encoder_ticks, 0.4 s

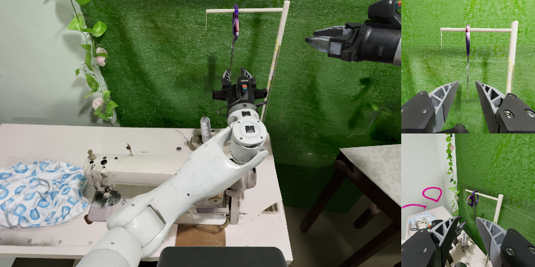R joints -135 23 151 -80 95 24 43, 549 -222 564, 60 77 -21, 79 -62 0, 34. L joints 37 -93 -36 -78 -35 18 59, 644 -62 410, 99 4 10, 4 -100 0, 34. Camera -7 13 861, 67 3 -74, 3 -100 -1
517,2315,3768,1139,3130,2316,2538,34,2470,986,1635,1160,1650,2256,2723,34

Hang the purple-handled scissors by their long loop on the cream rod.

done
